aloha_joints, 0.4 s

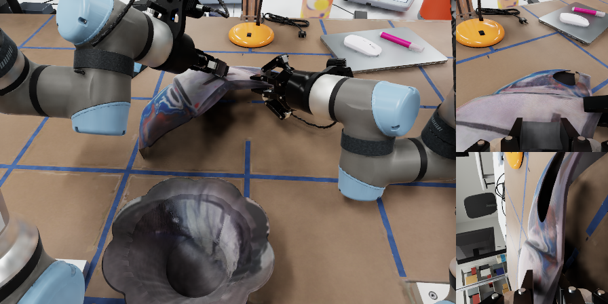R joints 99 -45 134 -246 -57 84, 507 -15 87, 67 65 -34, -33 -15 -93, 22. L joints -95 -111 -138 25 61 16, 514 73 118, 60 -52 -61, -58 -81 11, 39. Camera -68 11 481, 68 5 -73, 6 -100 -1
[-1.653, -1.941, -2.407, 0.432, 1.072, 0.274, 0.44, 1.723, -0.792, 2.337, -4.285, -0.991, 1.466, 0.25]

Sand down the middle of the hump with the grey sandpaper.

[-1.621, -1.950, -2.389, 0.403, 1.044, 0.288, 0.00, 1.723, -0.792, 2.337, -4.285, -0.991, 1.466, 0.00]
